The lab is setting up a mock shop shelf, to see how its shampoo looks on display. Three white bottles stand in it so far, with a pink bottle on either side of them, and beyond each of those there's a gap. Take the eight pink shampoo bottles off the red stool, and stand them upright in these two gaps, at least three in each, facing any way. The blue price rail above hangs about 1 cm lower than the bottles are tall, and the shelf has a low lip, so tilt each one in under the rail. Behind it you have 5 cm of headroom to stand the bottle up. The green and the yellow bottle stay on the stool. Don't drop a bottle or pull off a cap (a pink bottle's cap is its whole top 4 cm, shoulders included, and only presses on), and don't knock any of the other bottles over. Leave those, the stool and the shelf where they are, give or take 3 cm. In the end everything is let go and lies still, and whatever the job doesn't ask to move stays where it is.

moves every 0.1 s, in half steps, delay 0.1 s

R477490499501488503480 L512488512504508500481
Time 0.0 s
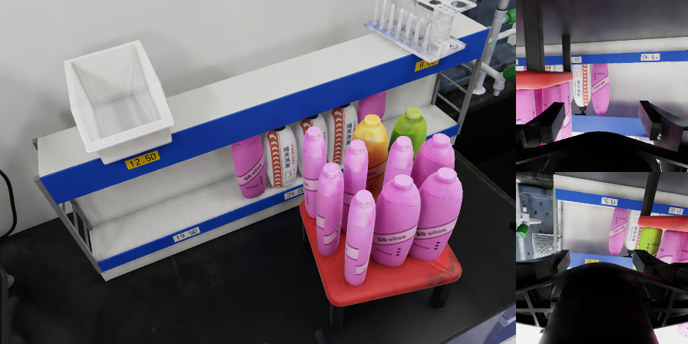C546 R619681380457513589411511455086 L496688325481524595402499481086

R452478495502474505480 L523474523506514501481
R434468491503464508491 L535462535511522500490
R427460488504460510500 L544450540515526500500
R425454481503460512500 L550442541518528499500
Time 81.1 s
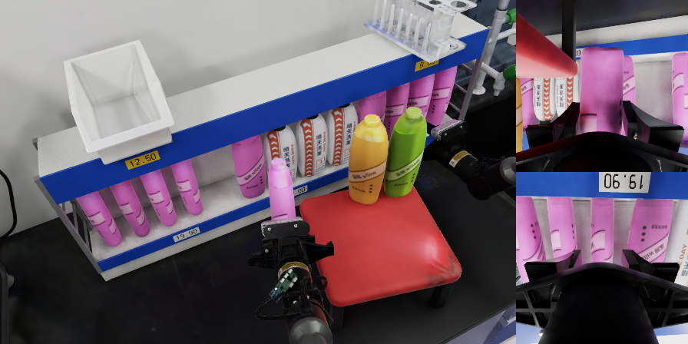C546 R583690457457505590410501457055 L493682377489541591401500488045

L436514527496484498490
L437514530498484499490
L440516533500486500490
L441516536500486500490
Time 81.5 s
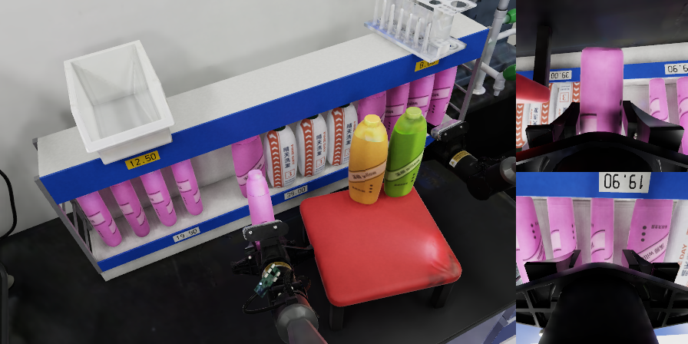C546 R583690457457505590410501457055 L484691378483551585402500480045

L441516540503486499490
L445512542504488500490
L456496536510490502490
L463486536514492504490
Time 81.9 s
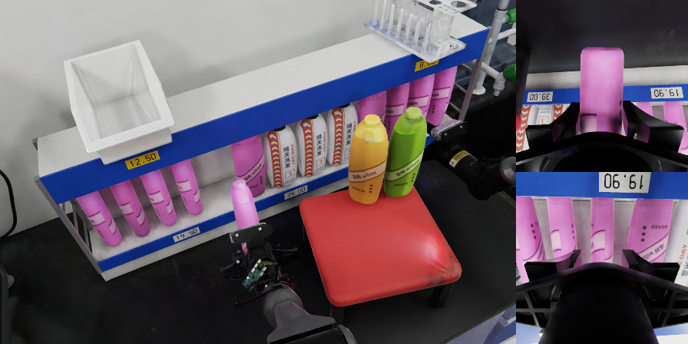C546 R583690457457505590410501457055 L477702381479559578403500474045

L466476540516494504490
L467470542517494505490
L470466539518496503490
L474462537519496506490
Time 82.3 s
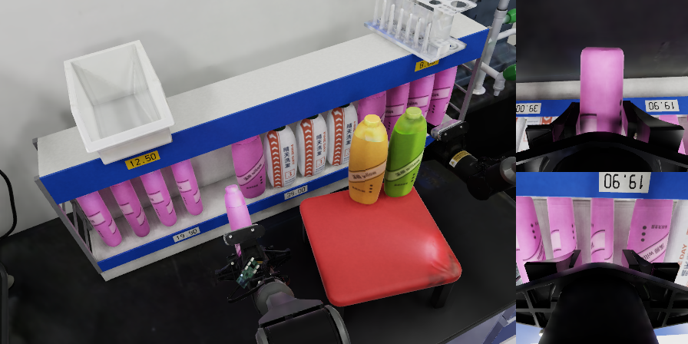C546 R583690457457505590410501457055 L473707383477562576404500471045

L476458535520496504490
L480454537519498506490
L481450540520498504490
L481448540521498507490
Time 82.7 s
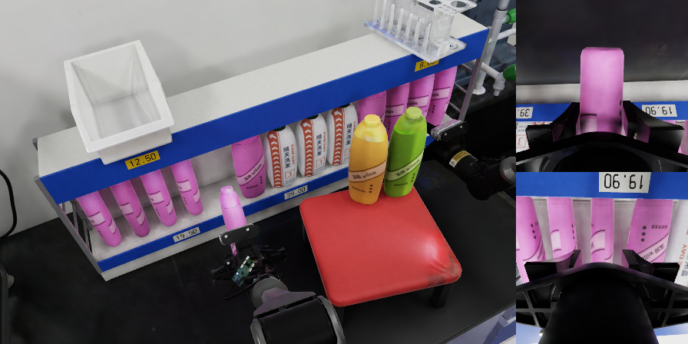C546 R583690457457505590410501457055 L470709386476562575405500470045

L482450538519498506490
L485448530519498506490
L486446527519498506490
L488446523519498506490
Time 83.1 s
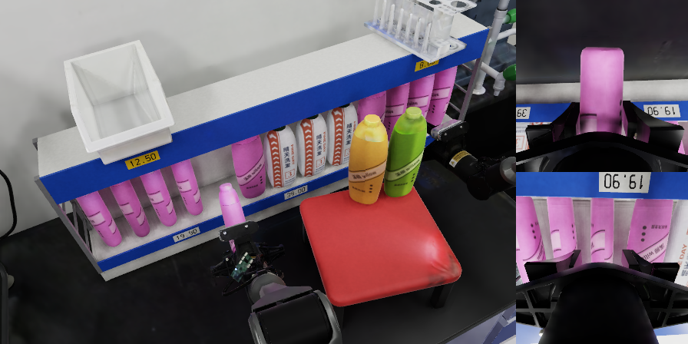C546 R583690457457505590410501457055 L470710388476562575405500470045

L489446521520498504490
L489446521520498504490
L489446521520498504490
L491450520517498505490
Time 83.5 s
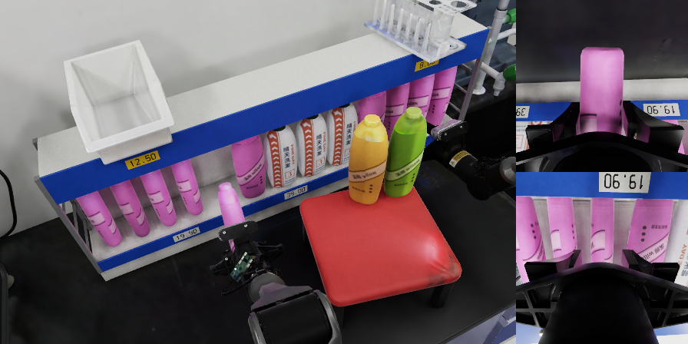C546 R583690457457505590410501457055 L469709388476561576405500470045

L496458516514500504490
L497472507509500504490
L499488502
hold
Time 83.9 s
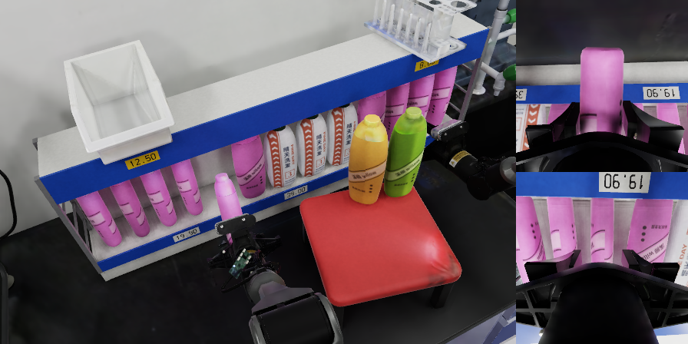C546 R583690457457505590410501457055 L468704391474555580405500469045

hold
L499504497
L501504498
L494484519501498498490
L486466542503498499490
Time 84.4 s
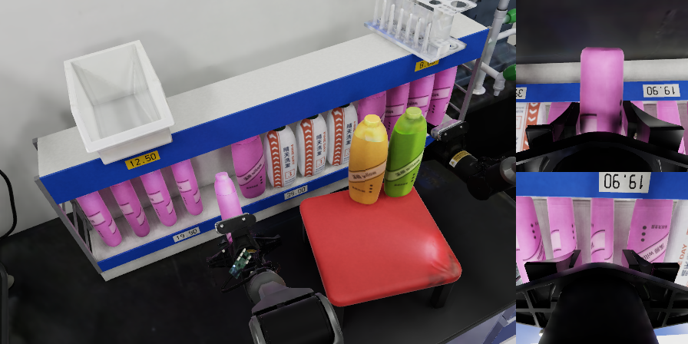C546 R583690457457505590410501457055 L468703391474554580405500469045

L479446559504498500490
L477440564506500501490
L478452562
L480466561
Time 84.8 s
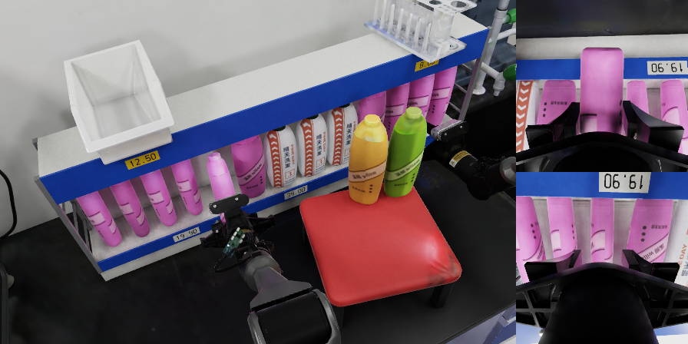C546 R583690457457505590410501457055 L465695400473551582405501468045

L482468558
L482456553500500500490
L484452548
L486452542
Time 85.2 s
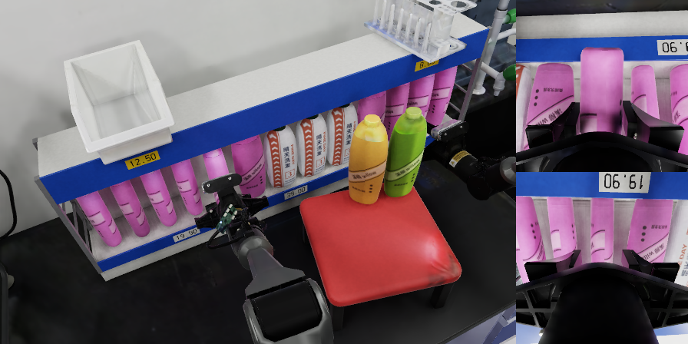C546 R583690457457505590410501457055 L462690410474552581405502468045

L486456538506500502490
L486456538513500505490
L489462537523500508490
L488464538531500509490
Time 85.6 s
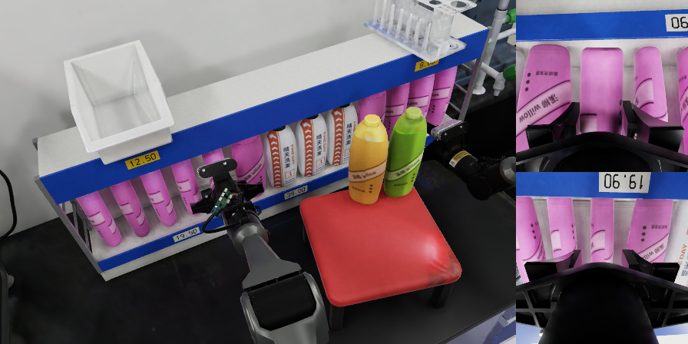C546 R583690457457505590410501457055 L460687417473550582405501468045

L486462538538500512490
L488458534542500514490
L489458530544500514490
L490458528544500514490
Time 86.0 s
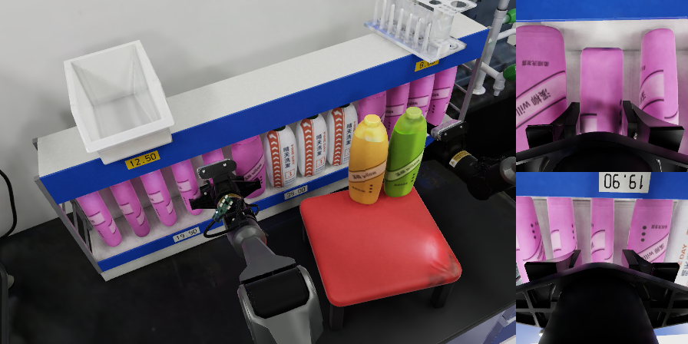C546 R583690457457505590410501457055 L458686423471534590405502469045

L489466530544500514490
L489472530542500514490
L492490525534500512490
L494500519527500509490
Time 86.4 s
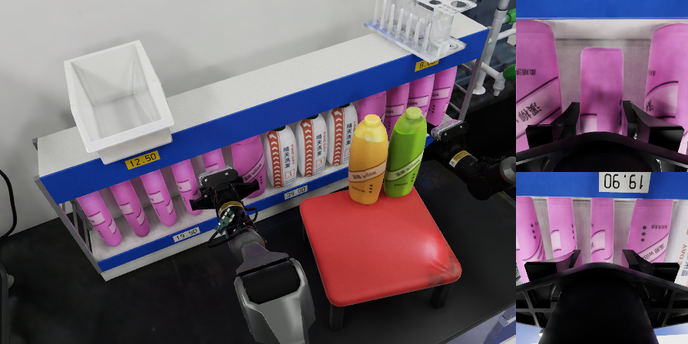C546 R583690457457505590410501457055 L456689428470516594405502469045

L497500512519500506490
L499496508516500504490
L498502506509500504490
L498510504
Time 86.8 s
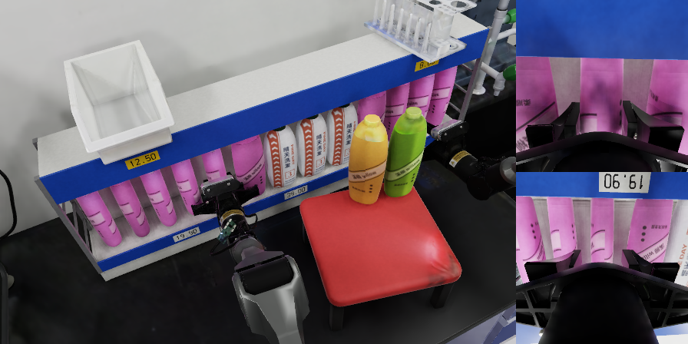C546 R583690457457505590410501457055 L455693430470507595405502469045

L499510502
L500508500
L500510500496500498514
L500510500496500498510
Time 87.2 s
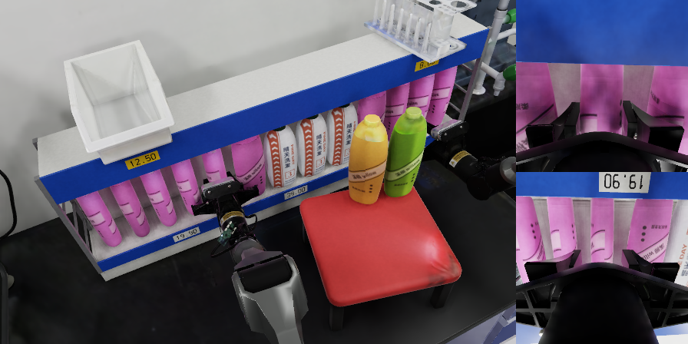C546 R583690457457505590410501457055 L455693431470503595405502469046

L501510498494500498506
L501520498491500496500
L501522498491500496500
L502520496493500497500
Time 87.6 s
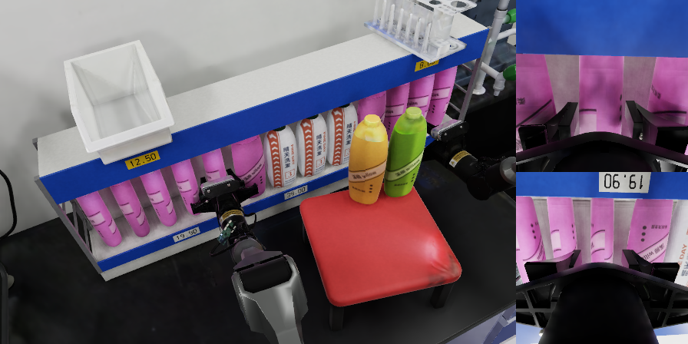C546 R583690457457505590410501457055 L455691431469502595405502469054

L506516481494500498500
L513514464
L518506447
L520494437
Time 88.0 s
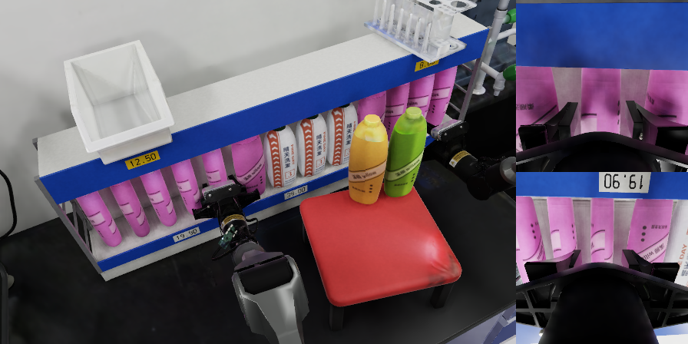C546 R583690457457505590410501457055 L456694427469506595405502469054

L519486434
L519486441
L515490454
L512494462
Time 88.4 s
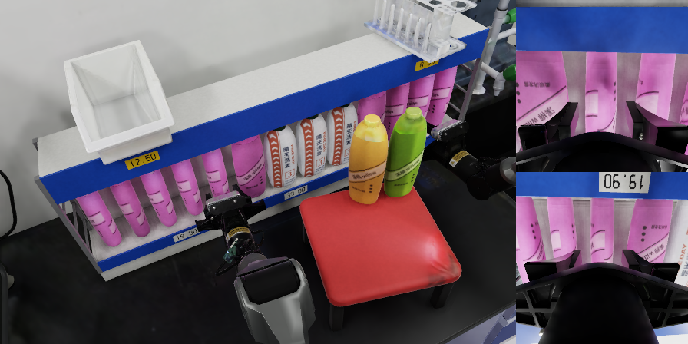C546 R583690457457505590410501457055 L459692417469505595405502469054

L510498467
L510502472
L508504477
L506506481
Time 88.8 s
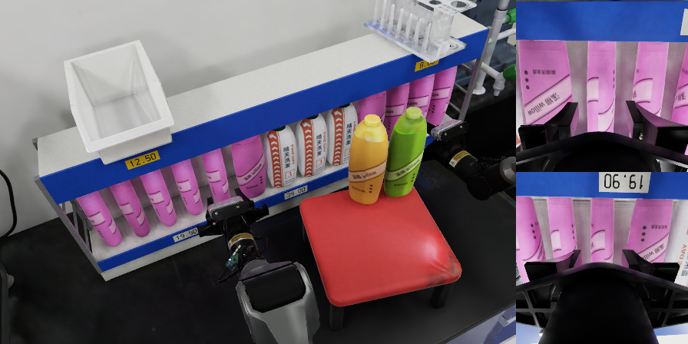C546 R583690457457505590410501457055 L461689412469504595405502469054

L505506483
L505508483497500501500
L505508483
L505510487
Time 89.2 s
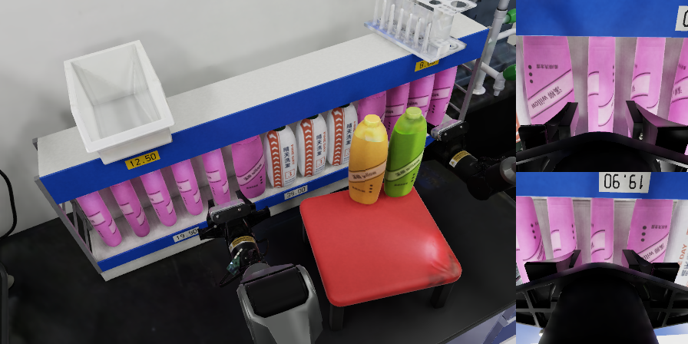C546 R583690457457505590410501457055 L462688409469504595405502469054

L503512493
L502514496
L501516498
L501516498
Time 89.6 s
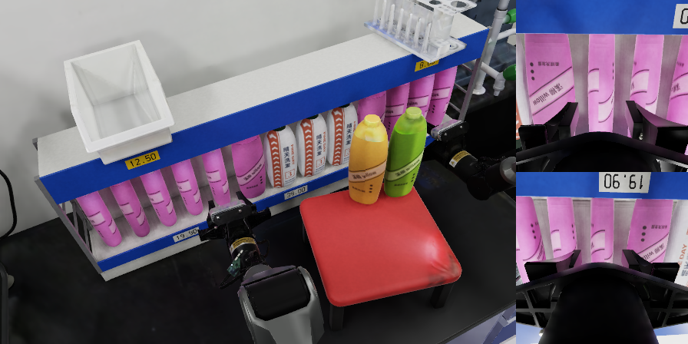C546 R583690457457505590410501457055 L462687408469504595405502469054

L501514498
L499514497
L498514499
L500512500
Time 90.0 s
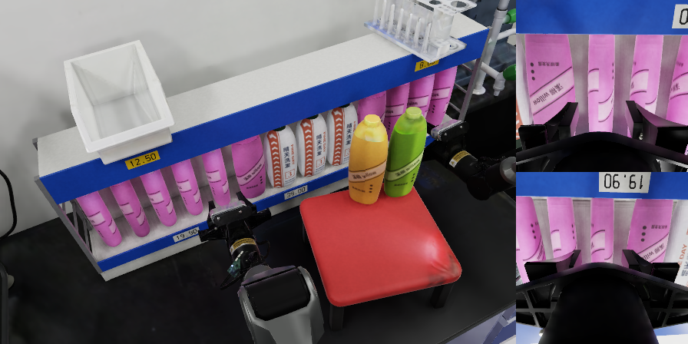C546 R583690457457505590410501457055 L462687408469504595405501469054

L500510500
L500506500
hold
hold
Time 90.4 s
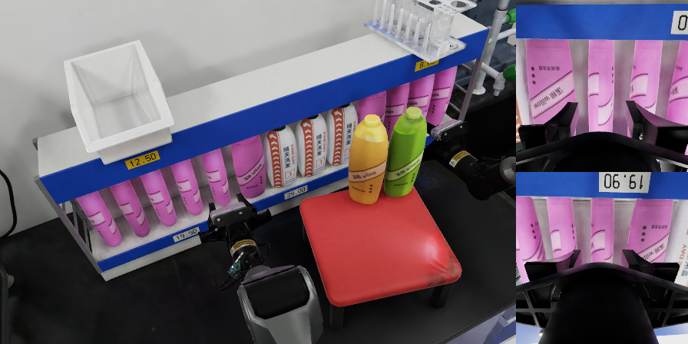C546 R583690457457505590410501457055 L462689408469505595405501469054

hold
hold
hold
hold
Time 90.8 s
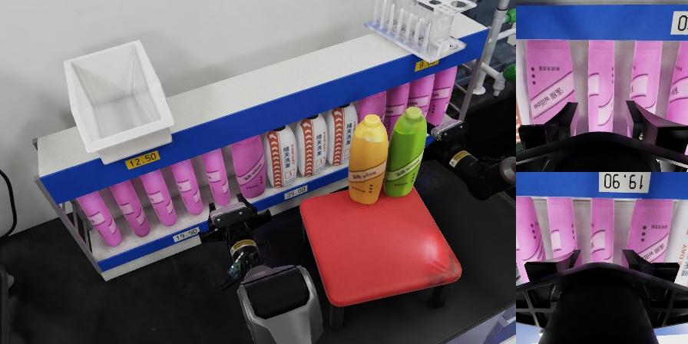C546 R583690457457505590410501457055 L462689408469505595405501469054

hold
hold
hold
hold
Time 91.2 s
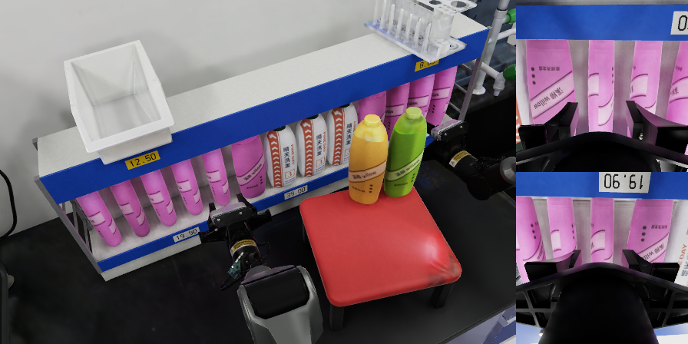C546 R583690457457505590410501457055 L462689408469505595405501469054

hold
hold
hold
hold
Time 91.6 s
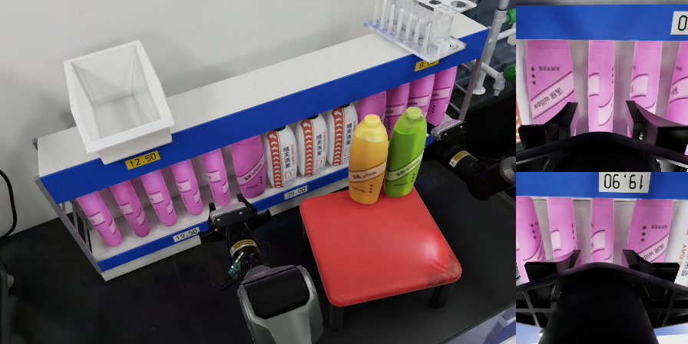C546 R583690457457505590410501457055 L462689408469505595405501469054

done
